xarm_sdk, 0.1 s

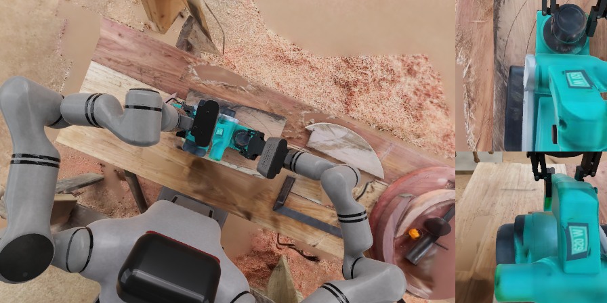R 306 -65 128, -5 67 -74, 100 5 -1, 40. L 297 100 182, 2 -9 -100, -99 -12 0, 35. Camera 322 -4 920, -8 -4 -100, 39 -92 0
right.set_servo_cartesian([306.0, -65.0, 128.4, -178.9, -42.3, 92.3])
right.set_gripper_position(534)
left.set_servo_cartesian([297.0, 99.9, 182.5, -179.7, -5.4, -83.2])
left.set_gripper_position(465)

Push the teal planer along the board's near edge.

right.set_servo_cartesian([311.6, -86.7, 127.5, -179.2, -41.6, 91.8])
right.set_gripper_position(0)
left.set_servo_cartesian([297.0, 87.8, 177.5, -179.9, -4.7, -83.4])
left.set_gripper_position(435)
